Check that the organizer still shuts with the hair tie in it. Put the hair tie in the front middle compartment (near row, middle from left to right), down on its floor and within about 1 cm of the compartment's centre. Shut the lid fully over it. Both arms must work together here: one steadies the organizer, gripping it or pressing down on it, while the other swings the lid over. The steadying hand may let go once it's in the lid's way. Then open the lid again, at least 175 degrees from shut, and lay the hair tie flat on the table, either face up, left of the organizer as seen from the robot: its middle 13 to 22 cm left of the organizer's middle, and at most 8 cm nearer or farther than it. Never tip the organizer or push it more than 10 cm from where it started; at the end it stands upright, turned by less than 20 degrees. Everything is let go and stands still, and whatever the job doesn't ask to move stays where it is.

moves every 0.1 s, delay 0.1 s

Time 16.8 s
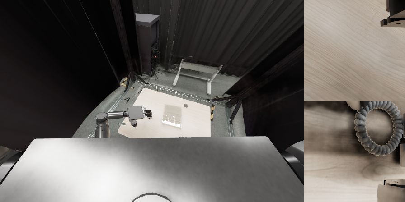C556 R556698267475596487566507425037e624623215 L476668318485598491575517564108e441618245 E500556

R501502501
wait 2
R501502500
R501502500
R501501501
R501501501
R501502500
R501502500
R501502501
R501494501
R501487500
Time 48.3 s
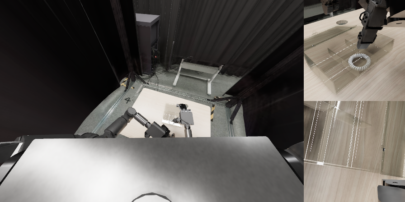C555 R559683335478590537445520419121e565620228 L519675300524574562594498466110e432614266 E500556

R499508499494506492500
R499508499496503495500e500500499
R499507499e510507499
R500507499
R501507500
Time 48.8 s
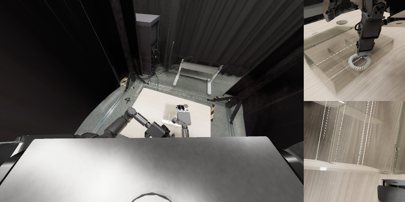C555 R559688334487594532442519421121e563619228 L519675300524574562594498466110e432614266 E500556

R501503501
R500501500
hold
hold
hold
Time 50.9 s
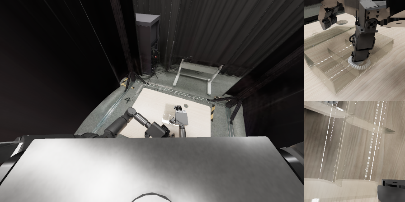C555 R555691336487594532442519421121e565621235 L519675300524574562594498466110e432614266 E500556

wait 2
R499501501
R497501502
R497500502
R497500501
R498501501
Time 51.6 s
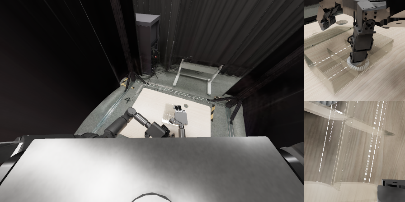C555 R554691336487594532442519421122e565621236 L519675300524574562594498466110e432614266 E500556

hold
hold
hold
hold
R497498501502498503500
R495495502503496505500
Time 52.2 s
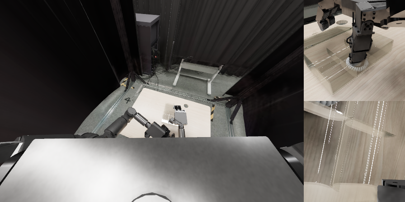C555 R553691337485593533442519420122e566621236 L519675300524574562594498466110e432614266 E500556

R497495502503496505500
R497495502504496505500
R498495501503497503500
R499495500502498502500
R499496500
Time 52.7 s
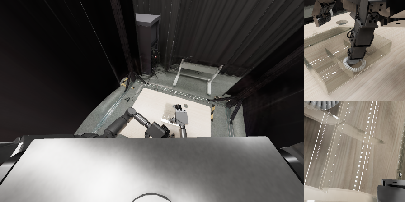C555 R552688338475589538446519418122e568623235 L519675300524574562594498466110e432614266 E500556

R499496500
R494492501
R490490502
R490494502
R491499502
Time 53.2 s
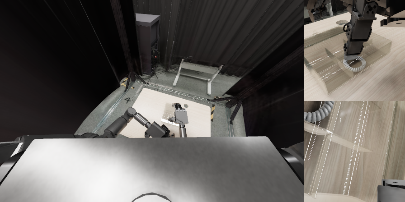C555 R549684338475589538446520418122e566622233 L519675300524574562594498466110e432614266 E500556

R495500501
hold
hold
hold
R507501500499496499500
R514502499498493498500
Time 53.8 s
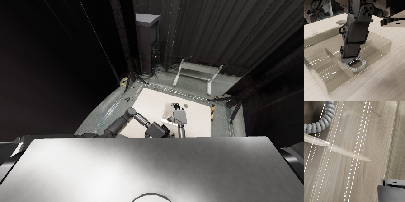C555 R548684339474589537448519417122e567622234 L519675300524574562594498466110e432614266 E500556

R512508499499495498500
R507514499
R504514500
R502513501
R499507503
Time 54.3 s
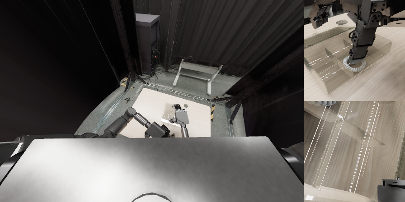C555 R552691338474590534453519414122e572624235 L519675300524574562594498466110e432614266 E500556

R496502504
R497501503
R498501502
R496496501
R495492501
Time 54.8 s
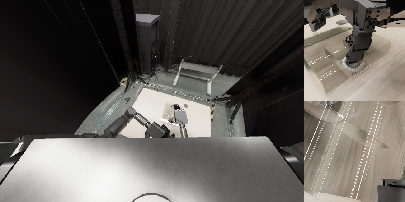C555 R551691340475590535452519414122e573624239 L519675300524574562594498466110e432614266 E500556

R496495501
R497497502
R499498504
R500499505
R501499504
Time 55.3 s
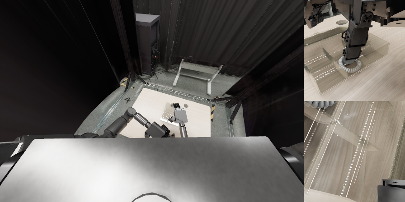C555 R550688341474590535452520414122e571624237 L519675300524574562594498466110e432614266 E500556

R501498503
hold
hold
hold
hold
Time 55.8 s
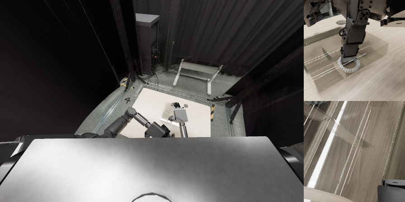C555 R550688342475590535452520414122e573624237 L519675300524574562594498466110e432614266 E500556

R497493501499495499500
R495486502499490498500
R492489501499484496500
R488492501498478496500
R488494502498474496500
R487497502498472495500
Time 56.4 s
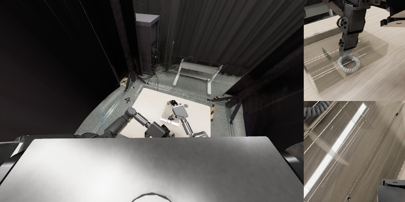C555 R543682343467592521485517403123e585627235 L519675300524574562594498466110e432614266 E500556

R487498503498472494500
R487499503498472494500
R488507501495473493500
R489512500492476491500
R492511501493483492500
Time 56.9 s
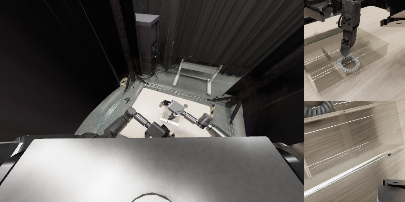C555 R534684343472596495537506407123e609627255 L519675300524574562594498466110e432614266 E500556

R495508502495488495500
R498503501498494498500
hold
hold
hold
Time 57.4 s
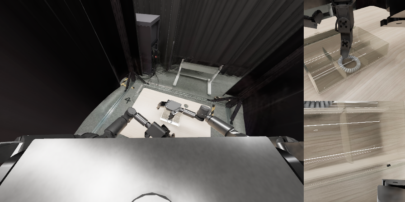C555 R533686343478597489547500412123e612623267 L519675300524574562594498466110e432614266 E500556

hold
R501506498500501502500
R502513497499501504500
R501513497499501503500
R499510499500500502500
R500511499
R499509500
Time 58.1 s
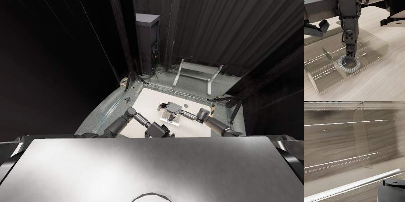C555 R535693342474596488546502411123e607622270 L519675300524574562594498466110e432614266 E500556

R499504501
hold
hold
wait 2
R500500503
R501500506
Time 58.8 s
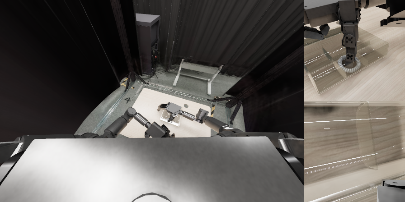C555 R535694343474596488546502411123e604619275 L519675300524574562594498466110e432614266 E500556

R500499507
R500499507
R500500504
hold
hold
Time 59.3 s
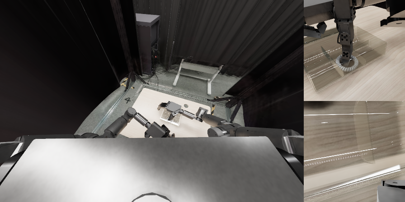C555 R535694345474596488545501411123e603617278 L519675300524574562594498466110e432614266 E500556

hold
R503497501501504500500
R505494503502508500500
R504496499502508500500e502509471 Le501491505
R503495502502508501500e496503481 Le501491505
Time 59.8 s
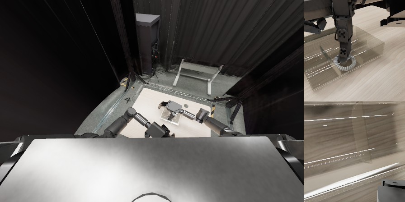C555 R537692346474596493538504407124e605623268 L519675300524574562594498466110e432614266 E500556

R500491504501509501500
R499494504501509500500
R497495504501504500500
R496494505
R497493507
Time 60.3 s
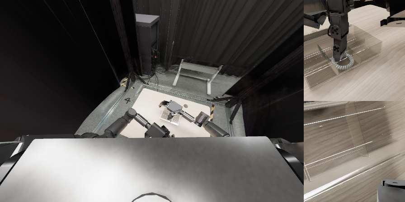C555 R536690348472596498528506404124e603626261 L519677299524575562594498466110e432614266 E500556

R497492508
R497495508
R497499506
R498500503
hold
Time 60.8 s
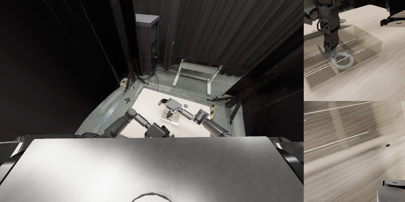C555 R534688352472596498528506404124e602626263 L519677299524575562594498466110e432614266 E500556

hold
hold
R503496498503504501500
R505493496506507501500
R509491491510512501500
R513489487513516502500
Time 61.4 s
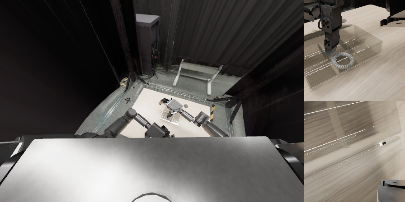C555 R537685351473596511517517403124e597627254 L519677299524575562594498466110e432614266 E500556

R513494485509521500500
R513499486505525498500
R513502487504524499500
R511502488504522499500
R506503492502514500500
